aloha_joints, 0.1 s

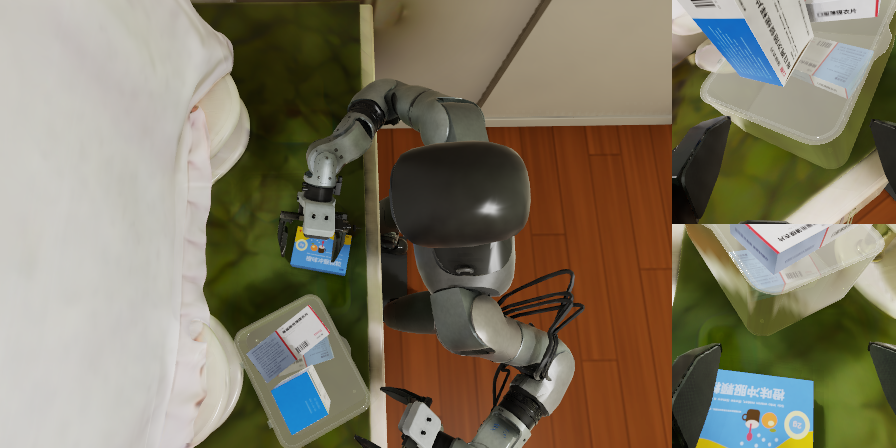R joints -43 -38 27 -41 19 54 47, 223 25 128, 15 82 -55, 98 -7 16, 82. L joints 40 18 64 -28 -27 -5 -75, 106 287 134, 83 -34 -45, -51 -79 -34, 82. Camera 172 153 945, 1 -22 -98, -100 -2 0
[0.706, 0.317, 1.112, -0.485, -0.470, -0.079, -1.302, 1.00, -0.747, -0.666, 0.468, -0.713, 0.331, 0.946, 0.817, 1.00]

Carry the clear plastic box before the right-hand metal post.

[0.711, 0.304, 1.099, -0.463, -0.451, -0.142, -1.301, 1.00, -0.821, -0.632, 0.539, -0.700, 0.296, 0.978, 0.794, 1.00]
